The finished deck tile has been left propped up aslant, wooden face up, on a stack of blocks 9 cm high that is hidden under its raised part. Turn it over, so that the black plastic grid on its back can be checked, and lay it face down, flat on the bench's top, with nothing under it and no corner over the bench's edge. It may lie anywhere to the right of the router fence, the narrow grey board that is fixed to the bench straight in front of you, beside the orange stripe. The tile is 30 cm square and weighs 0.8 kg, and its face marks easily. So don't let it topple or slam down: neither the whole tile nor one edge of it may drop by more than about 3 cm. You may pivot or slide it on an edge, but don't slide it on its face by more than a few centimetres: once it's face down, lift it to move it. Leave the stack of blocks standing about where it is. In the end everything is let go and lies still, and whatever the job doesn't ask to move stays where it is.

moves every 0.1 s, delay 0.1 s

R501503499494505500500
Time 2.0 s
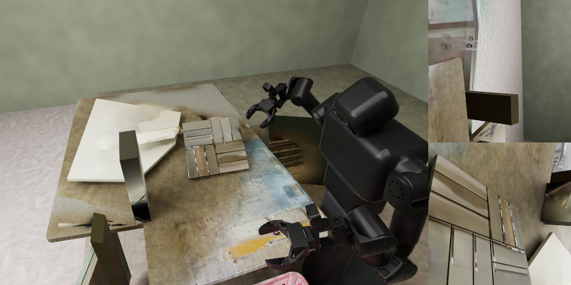C536 R543689539433557452442499581094e650694554 L529687368403525493492499600095e648719384

R501506498487509499500
R501506497485510500500
R500505497485510500500
R500505496485511500500
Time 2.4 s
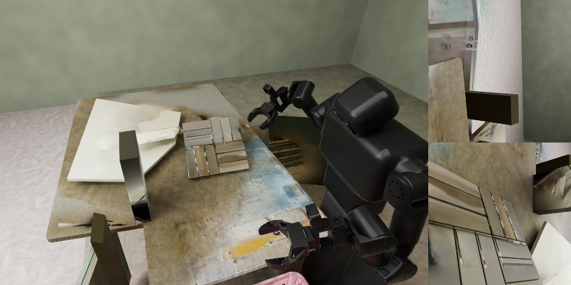C536 R543691539428549452452515587094e649700547 L529687368403525493492499600095e648719384

R499504497485511500500e494517476
R499504497485510500500e494515476
R500506502485511500500
R498505499485511500500
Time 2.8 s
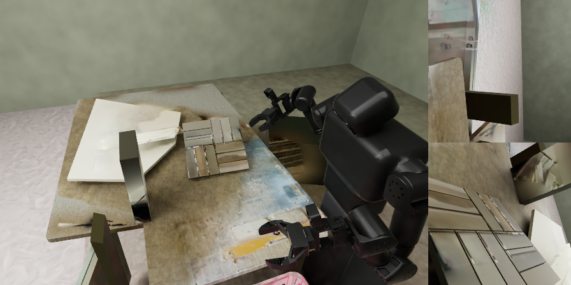C536 R543694537421540453466535587094e647708537 L529687368403525493492499600095e648719384

R498505499485511500500e509503483
R500507503484513499500
R500508503484512499500
R499504501491507500500e508500488
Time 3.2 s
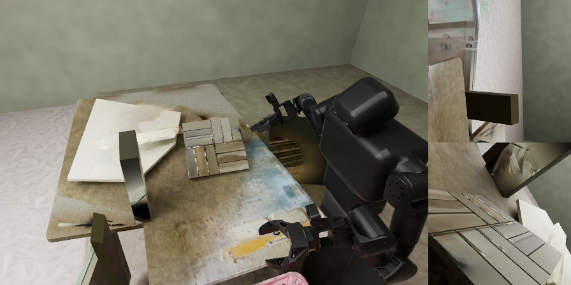C536 R543696536414531459480554582094e649710529 L529687368403525493492499600095e648719384

R499504501492506499500e521493494
R499507498489507499500
R499508500490507499500
R504516496491505496500e548462509
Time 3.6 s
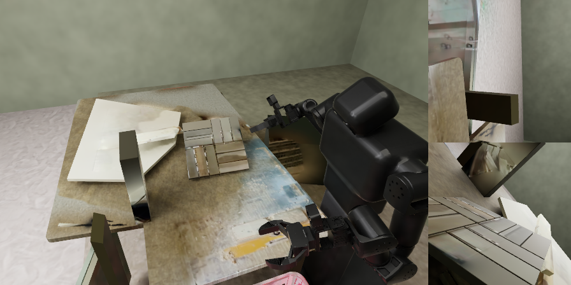C536 R541696536410524464487564576094e660705527 L529687368403525493492499600095e648719384

R501510496491505497500
R501510496491505497500
R499506498493504499500e519479505
R500507498494504499500e515481504
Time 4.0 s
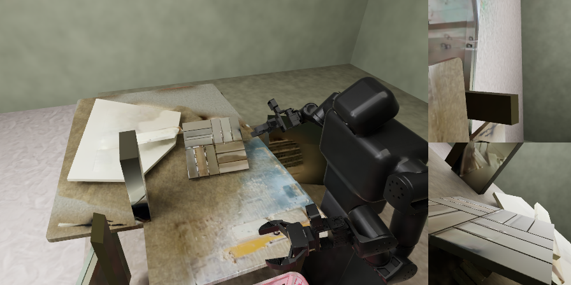C536 R541699535408522469495573568094e673694529 L529687368403525493492499600095e648719384

R500505497495504499500
R500504496495503499500
R499502498495503500500e508489503
R499503499495503499500e509486505
